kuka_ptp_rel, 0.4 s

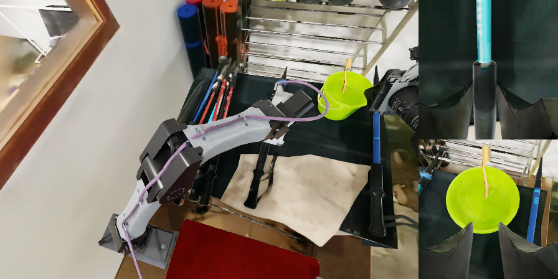R joints 5 96 67 8 -6 -2, 501 -251 193, 92 18 -36, 19 -98 0, 30. L joints -43 135 110 -41 -20 -33, 408 -18 22, 51 -1 -86, -9 -100 -4, 28. Camera 84 22 644, 39 22 -89, 26 -96 -13

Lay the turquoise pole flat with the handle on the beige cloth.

R: PTP_REL {A1 -0.02, A2 0.02, A3 0.09, A4 -0.15, A5 0.01, A6 -0.01}
R: GRIP(30.4)
L: PTP_REL {A1 0.05, A2 0.52, A3 -1.90, A4 2.50, A5 0.11, A6 0.09}
L: GRIP(0.0)
